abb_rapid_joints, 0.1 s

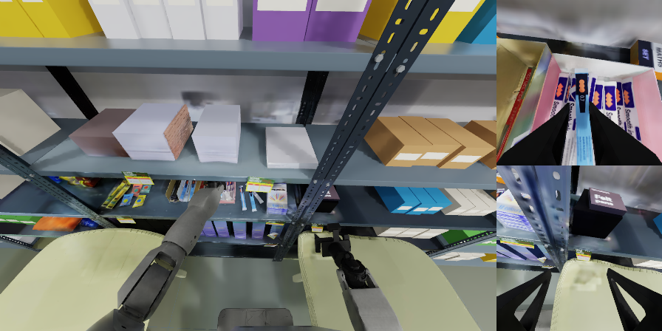R joints 32 -9 -4 118 0 -35 0, 413 -296 114, 79 -8 -61, 2 -99 16, 89. L joints 25 19 -30 -61 47 31 -25, 752 236 45, 68 8 -73, 12 -99 0, 30. Torso joints -65. Base. Camera 157 60 842, 69 -1 -73, 0 -100 1
T_ROB_R: MoveAbsJ [31.7,-9.0,-3.9,118.0,-0.5,-34.6,0.0], vmax, fine, tool0;
T_ROB_R: g_MoveTo 89.4;
T_ROB_L: MoveAbsJ [24.9,18.8,-29.8,-61.3,46.9,30.7,-25.2], vmax, fine, tool0;
T_ROB_L: g_MoveTo 30.2;
Set_torso [-65.0];
Set_base [0.0,0.0,0.0];

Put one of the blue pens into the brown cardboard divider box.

T_ROB_R: g_MoveTo 90.0;
T_ROB_L: MoveAbsJ [25.0,18.7,-30.1,-60.5,47.0,31.5,-24.6], vmax, fine, tool0;
T_ROB_L: g_MoveTo 31.0;
Set_base [0.0,0.1,0.0];
